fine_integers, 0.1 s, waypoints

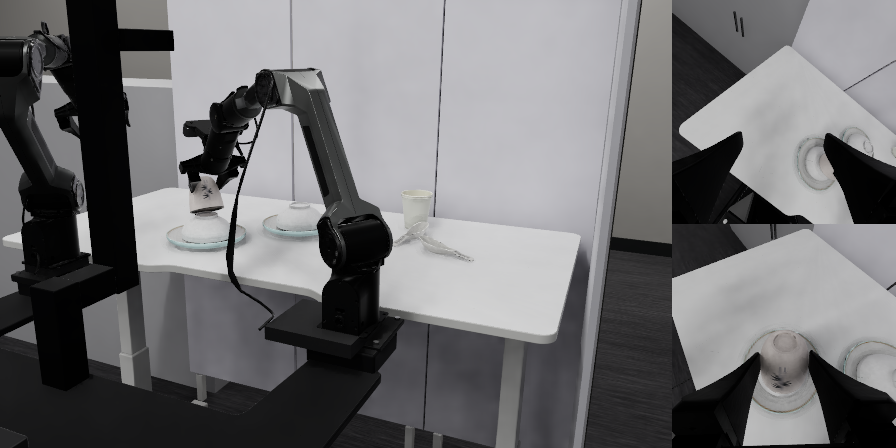R 309 188 132, 36 58 -73, 85 -53 0, 59. L 234 397 253, 65 19 -73, 55 -78 28, 97. Camera -818 -645 426, 88 40 -27, 42 -91 1
30919,18820,13197,-22992,-12703,-9131,5902,23439,39727,25333,26946,10132,11265,9747

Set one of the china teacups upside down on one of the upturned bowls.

30827,18549,11347,-23231,-12730,-8727,4594,23450,39698,25333,26888,10155,11265,9846
